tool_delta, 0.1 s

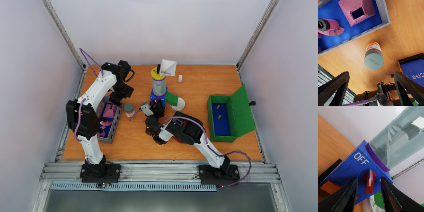R -21 859 526, 19 0 98, 66 -74 -13, 35. L -202 794 501, 0 100 0, 55 0 84, 74. Camera 966, -1 86 51, 100 1 0

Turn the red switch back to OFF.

R501503490500499502501 L500500500500500500501
